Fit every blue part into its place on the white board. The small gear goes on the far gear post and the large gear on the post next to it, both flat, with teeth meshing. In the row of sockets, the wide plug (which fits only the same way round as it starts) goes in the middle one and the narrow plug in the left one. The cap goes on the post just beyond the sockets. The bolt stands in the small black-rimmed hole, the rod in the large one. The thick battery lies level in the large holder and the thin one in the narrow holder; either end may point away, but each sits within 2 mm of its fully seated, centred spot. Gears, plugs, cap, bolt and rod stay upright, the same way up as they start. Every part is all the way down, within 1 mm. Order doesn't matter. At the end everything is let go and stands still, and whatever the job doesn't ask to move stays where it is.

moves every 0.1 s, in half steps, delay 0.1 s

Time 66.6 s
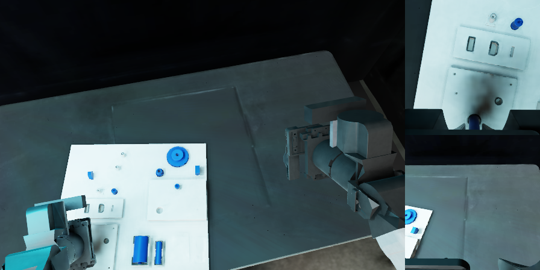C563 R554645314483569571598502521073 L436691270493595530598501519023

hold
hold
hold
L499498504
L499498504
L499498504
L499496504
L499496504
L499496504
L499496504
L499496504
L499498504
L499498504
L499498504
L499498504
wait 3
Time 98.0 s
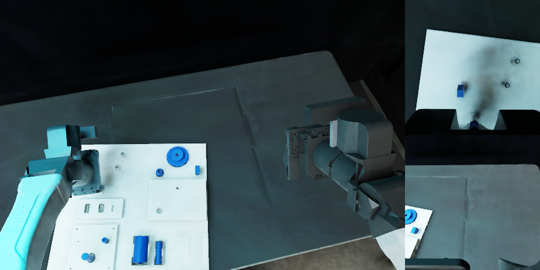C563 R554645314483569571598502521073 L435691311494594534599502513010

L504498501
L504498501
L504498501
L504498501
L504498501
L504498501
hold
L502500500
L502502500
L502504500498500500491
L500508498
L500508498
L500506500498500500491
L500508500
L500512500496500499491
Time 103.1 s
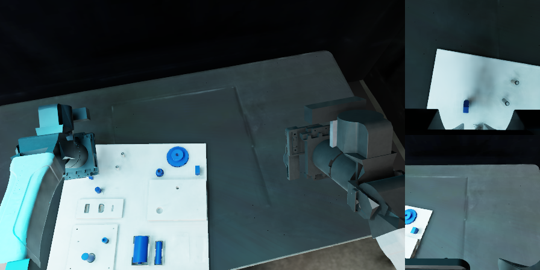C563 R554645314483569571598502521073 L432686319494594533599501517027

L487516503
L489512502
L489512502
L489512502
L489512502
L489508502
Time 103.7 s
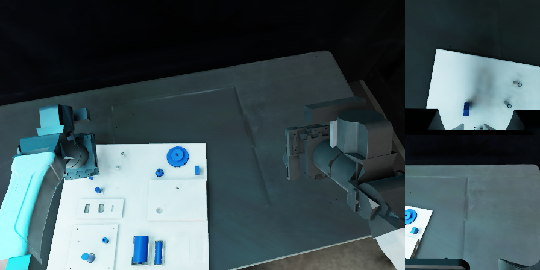C563 R554645314483569571598502521073 L432688319494594533598501517027

L491502502
L495496503
L497494503
L500496502
hold
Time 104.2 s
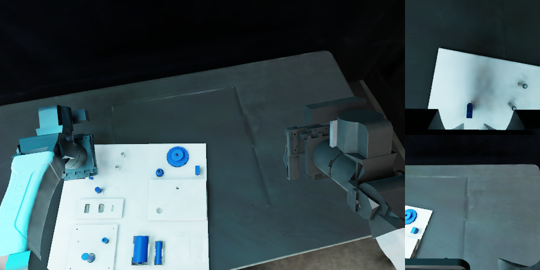C563 R554645314483569571598502521073 L431688319493594532598501518027

hold
hold
L495508505500504500500
L492514508500506500500
L489520512500506500500
L492518508498506500500
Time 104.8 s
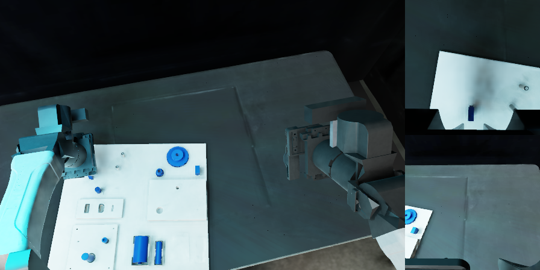C563 R554645314483569571598502521073 L430689320493594533599502517027

L497518505
L501516506
L501518506
L501522504
L501520502
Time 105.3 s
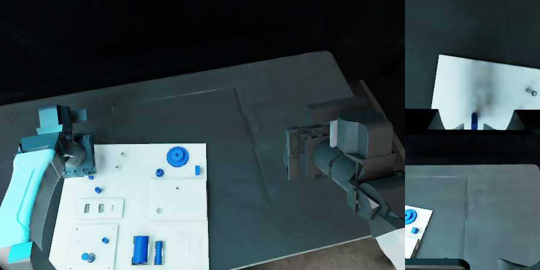C563 R554645314483569571598502521073 L428692321493594532599503515027

L502514500
L503512497
L503510497
L503508497
L503508497
L503508497
L503508497
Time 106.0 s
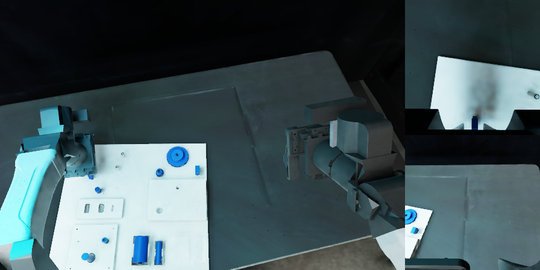C563 R554645314483569571598502521073 L428693322492594533599503515027

L503506497
L503504497
L503504497
L503504497
L503504497
L501504496
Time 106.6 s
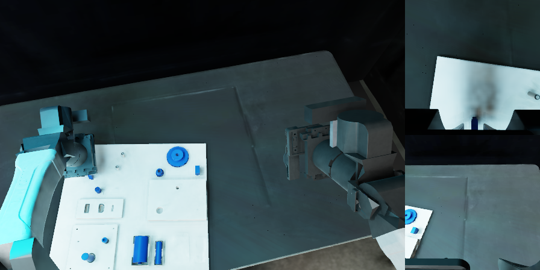C563 R554645314483569571598502521073 L428694322493594533599502515027

L501504496
L501504496
L501504496
L501504496
hold
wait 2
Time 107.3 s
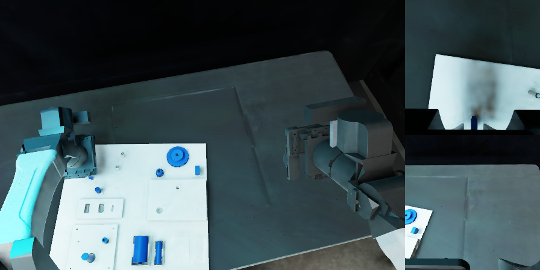C563 R554645314483569571598502521073 L428694321494595532599502514027

hold
L500498502500502500473
L500498500500502500473
L500498502500500500487
L500498502500500500494
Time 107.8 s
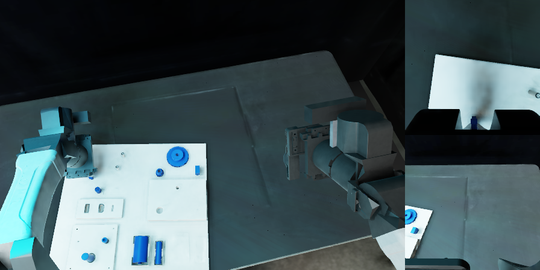C563 R554645314483569571598502521073 L428694322494595532599502514006

L500498502500500500494
L500498502500500500494
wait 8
L499480504506500501494
L499464506510500502494
L499424496508502502494
L499386487508504502494
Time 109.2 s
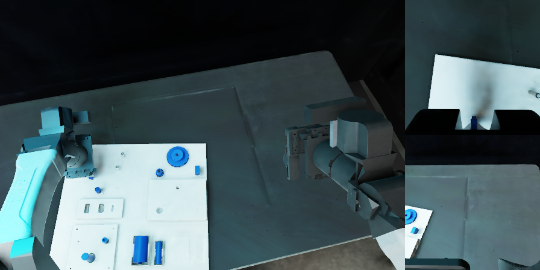C563 R554645314483569571598502521073 L429694321494595530599502514006

L499380469514508503494
L498388456520512503494
L502412431516516502494
L503462418508516502494
L505500419504516501494
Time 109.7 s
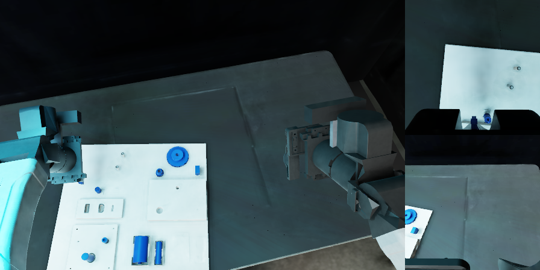C563 R554645314483569571598502521073 L429679312495594533600502509006

L506512430502514500494
L505516452504510501494
L504514474508508502494
L502514484508504502494
L502510482
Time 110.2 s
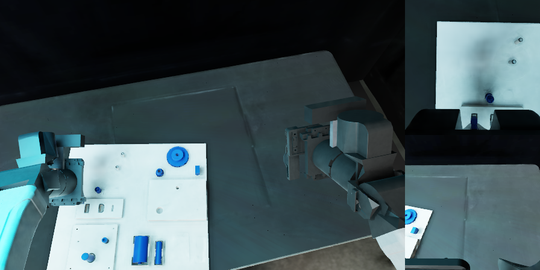C563 R554645314483569571598502521073 L429686302498594533600502502006

L501504486
L501500488
L502498490506502501494
L503500488
L503502488
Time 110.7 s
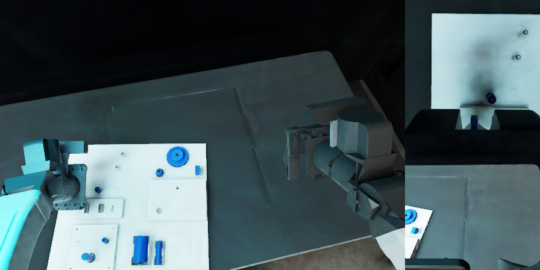C563 R554645314483569571598502521073 L429690301498594533600502501006

L503502488
L502496490
L502492492
L502490492
L502490492
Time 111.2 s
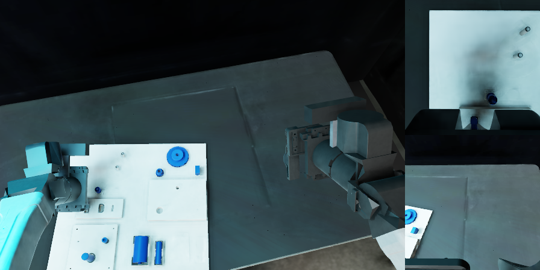C563 R554645314483569571598502521073 L429692301498594533600502501006

L502490492
L502490492
L501488494
L500486498
L500488500
L500496500
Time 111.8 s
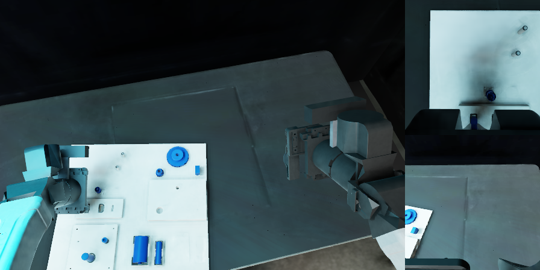C563 R554645314483569571598502521073 L430690300498594535600502501006

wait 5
L499504498
L499506498
L499508498496500499494
L500508498
L500510500
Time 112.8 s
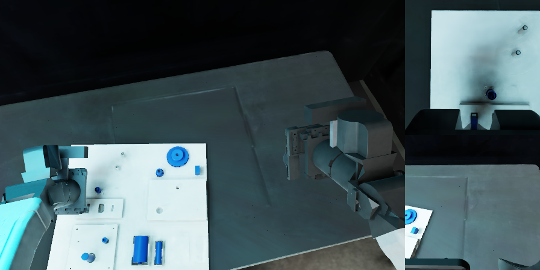C563 R554645314483569571598502521073 L429690299498594535600502501006

L500512498
L502514499495498497494
L503518497495494497494
L500518498494500499494
L499520498494506501494
L501520496494500499494
L505522497493494496494
L503524497492498498494
L499524496492504500494
L501528496492502498494
L503532497491498496494
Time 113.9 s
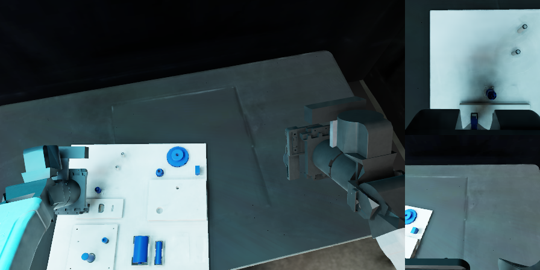C563 R554645314483569571598502521073 L429691299498594535600502499006

L503532497491496496494
L503528497492496498494
L502522499494496499494
L500520498494498499494
L500520498494498499494
L500520498494496499494
L500520498494496499494
L500520498494498499494
L500514500496498499494
L502508500
L501502502500498500494
L499496504
L501492502502498500494
L503488503
L503488503
L503490503
L503488503
L503490503
L503490503
L503490503
L503490503
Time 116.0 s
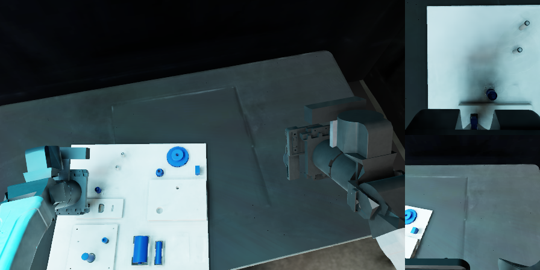C563 R554645314483569571598502521073 L429692299498594533600502499006

L501490502
L501490502
L500490502
L500490502
L499490504
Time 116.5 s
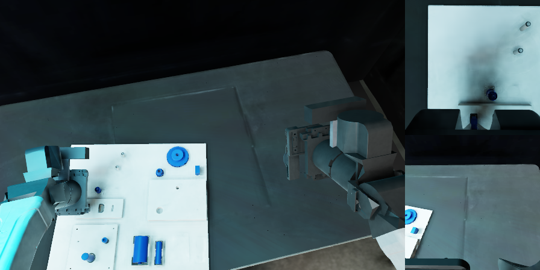C563 R554645314483569571598502521073 L430692299498594533600501501006

L499492504
L499494504
L499496504
L499496504
L499496504
L499496504
L499496504
L499498504
hold
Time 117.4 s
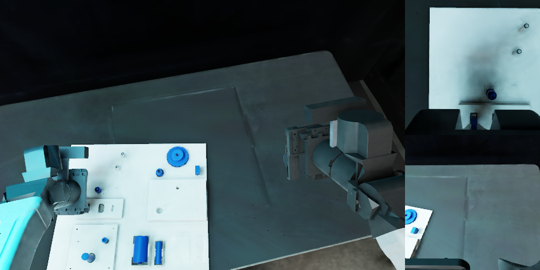C563 R554645314483569571598502521073 L429691299498594534600501501006

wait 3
L500502500
L499506498
L499508498498498500494
L499510496499494498494
L499512496498500500494
L495516495496506501494
L497516495496500499494
L501518496497494497494
L499518496496500499494
L495520495494506501494
L497526493494502501494
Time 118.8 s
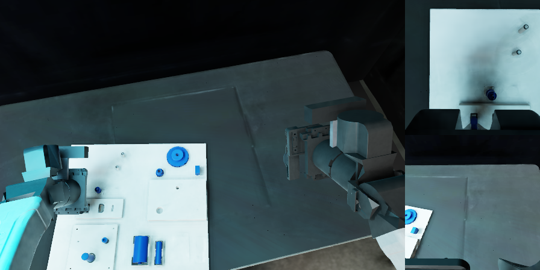C563 R554645314483569571598502521073 L429691299498594534600502501006

L497530495492498498494
L497530493492498498494
L499530494492498498494
L499530494492498498494
L499530494492498498494
L499530494492498498494
L499530494492498498494
L499524496494498499494
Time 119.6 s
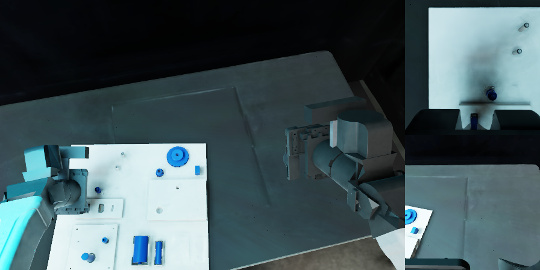C563 R554645314483569571598502521073 L429692299498594533600502500006

L499518496
L499518496
L499518496
L499512498
L499506498500500500494
L499500498
L500486500504500501494
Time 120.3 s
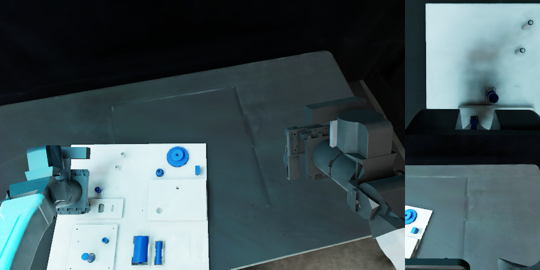C563 R554645314483569571598502521073 L429694299499595532600501500006

L502482499506500499494
L504478499506500499494
L502480499506500499494
L500480498506500501494
L500480498506500501494
L500480498506500501494
L502480499506500501494
L500480498506500501494
L500486498
L503496497
L502506492
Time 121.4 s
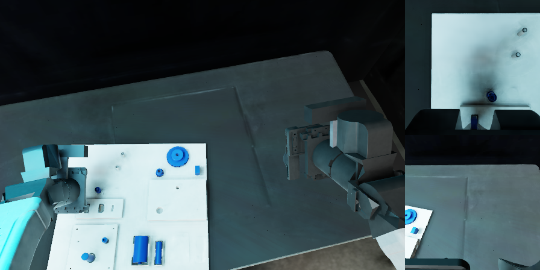C563 R554645314483569571598502521073 L429690300498593536600502500006

L502508492
L502504499
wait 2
L500504498
L500506498498498500494
L500508498
L499510498
L501512496497496497494
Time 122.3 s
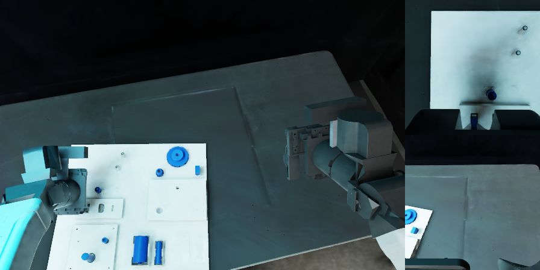C563 R554645314483569571598502521073 L429691299498594535600502501006

L503512497497494495494
L500514498496500499494
L497514497496508501494
L499516498496502499494
L500516498495496497494
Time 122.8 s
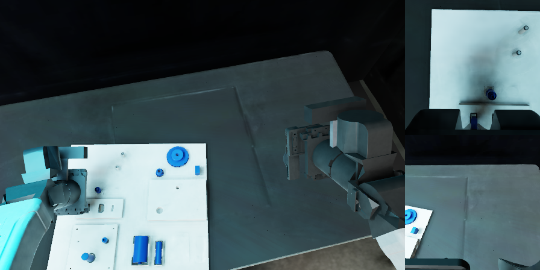C563 R554645314483569571598502521073 L429691299498594535600502502006

L501520496494498499494
L499524496494502499494
L499528496492502498494
L499532496492502498494
L499530496492502498494
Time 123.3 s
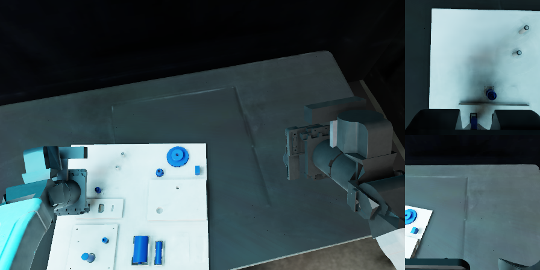C563 R554645314483569571598502521073 L430691299498594535600501502006

L499524498494502499494
L499522498494502499494
L499522498494502499494
L499522498494502499494
L499520498
L499518498
L499518498
L498514500496502499494
L498508501498502500494
L498502501500502500494
L497496503
L495492503504502501494
L495488503
L498488501
L497488503
L497488503
L497490503
L497490503
L498490501
L500490502
L500490502
L500490502
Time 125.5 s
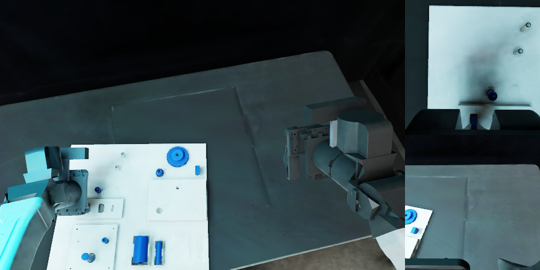C563 R554645314483569571598502521073 L430692299498594534600501501006

L500490502
L500492502
L500496500
hold
hold
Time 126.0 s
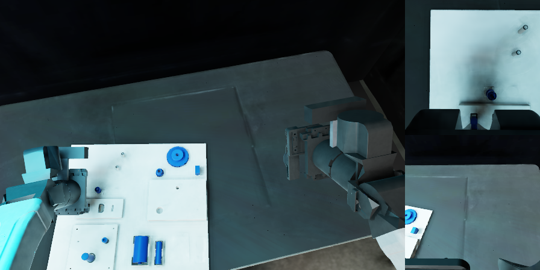C563 R554645314483569571598502521073 L430691299498594535600502501006

hold
L500502500
L500504498
L500508498498500500494
L501510496
L502510499496498499494
L503512497497494497494
L500512498496500499494
L499514498495506503494
L500514498494500499494
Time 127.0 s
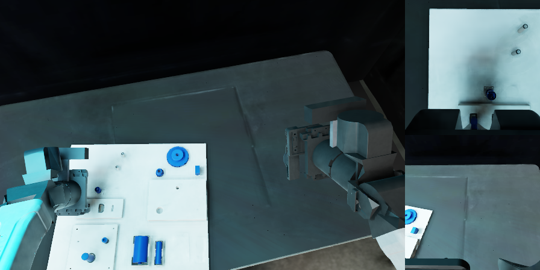C563 R554645314483569571598502521073 L430692299498594535600502500006

L503516497495494497494
L503522497493496496494
L503526497492500498494
L501526496492500498494
L501526496492498498494
L501526496492500498494
L501526496492500498494
L501526496492500498494
L501526496492498498494
L500522498494498499494
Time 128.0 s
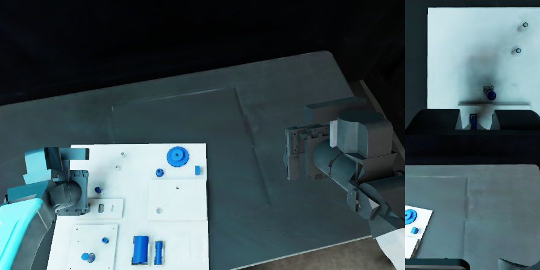C563 R554645314483569571598502521073 L430692299499594535600501500006

L500518498494498499494
L500518498494500499494
L500512500496500499494
L500506500498498500494
L500502502
L500496502500500500494
L499492504502498500494
L498488501
L498488501
L498488501
L498488501
L500488502
L500488502
L497488503
L497488503
L499490504
L499490506
L499490506
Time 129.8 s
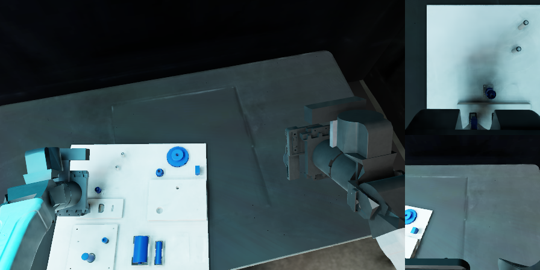C563 R554645314483569571598502521073 L430692299499594534600501500007

L497490505
L497490505
L497492505
L499494504
hold
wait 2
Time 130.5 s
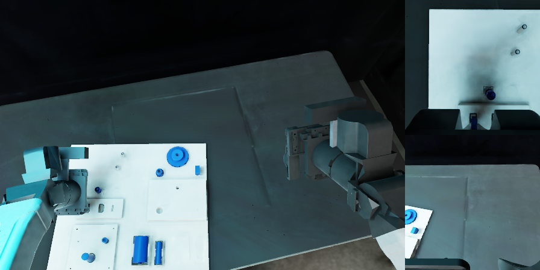C563 R554645314483569571598502521073 L430691299499594535600501500007

hold
L498498501
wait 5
L499504498
L499506498496500501494
L499508496
L500512498
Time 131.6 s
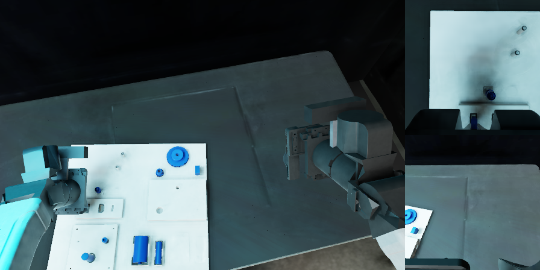C563 R554645314483569571598502521073 L430690299499594535600501501006

L501516496496498499494
L503518497495496497494
L501520496494500499494
L499524496493508503494
L501524494492502500494
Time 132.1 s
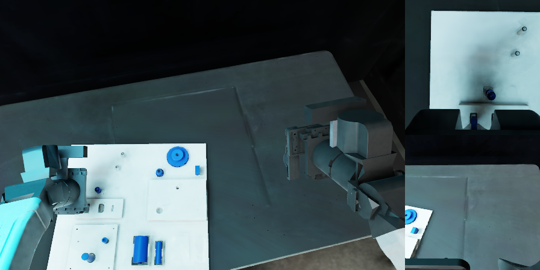C563 R554645314483569571598502521073 L430690299498594535600501501006

L503526495493496496494
L503530495492498498494
L501536494490502500494
L501536494490504500494
L501536494492502500494
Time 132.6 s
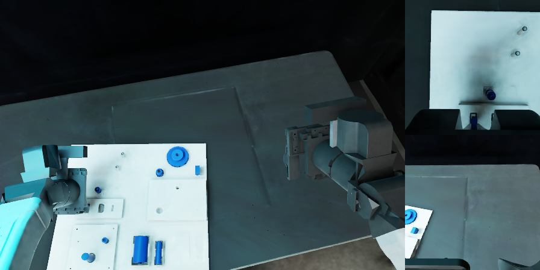C563 R554645314483569571598502521073 L430691299499594535600501502006

L501532496492502500494
L501530496492502500494
L501530496492502500494
L501530496492502498494
L501524496494502499494
L501516496
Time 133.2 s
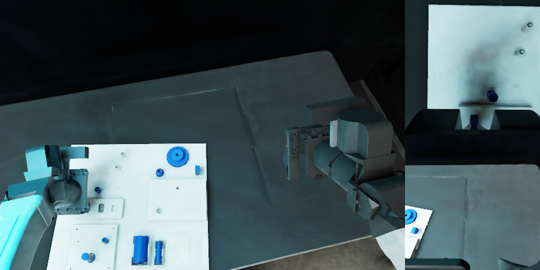C563 R554645314483569571598502521073 L429693299499595532600501502007

L501508496
L501506496
L501504496
L501504496
L501504496
